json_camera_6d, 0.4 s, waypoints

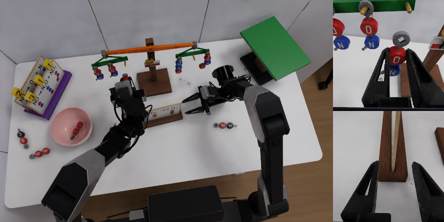R 77 -15 932, -93 31 20, -25 -92 30, 39. L -135 -100 812, -22 -84 50, 97 -23 4, 23. Camera 944, 0 -32 -95
{"right": {"position": [0.077, -0.015, 0.932], "rotation": [-0.275, -0.233, -0.933, -0.247, -0.921, 0.303], "gripper": 0.039}, "left": {"position": [-0.135, -0.100, 0.812], "rotation": [-0.079, -0.493, -0.866, 0.973, -0.227, 0.040], "gripper": 0.023}}

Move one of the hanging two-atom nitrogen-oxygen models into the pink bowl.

{"right": {"position": [0.083, -0.027, 0.925], "rotation": [-0.290, -0.269, -0.919, -0.117, -0.943, 0.312], "gripper": 0.040}, "left": {"position": [-0.151, -0.088, 0.814], "rotation": [-0.065, -0.546, -0.835, 0.971, -0.228, 0.074], "gripper": 0.000}}
